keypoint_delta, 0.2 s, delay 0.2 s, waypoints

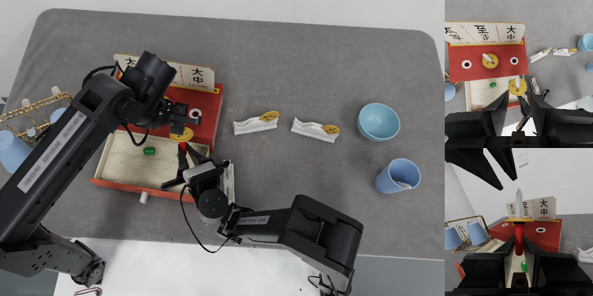R -78 722 297, -43 3 90, 89 20 41, 16. L -94 613 318, 23 91 35, 96 -15 -26, 35. Camera 876, 2 92 38, 100 -2 0

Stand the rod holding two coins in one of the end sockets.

R501501500513502505484496492 L503517512504500499496501500
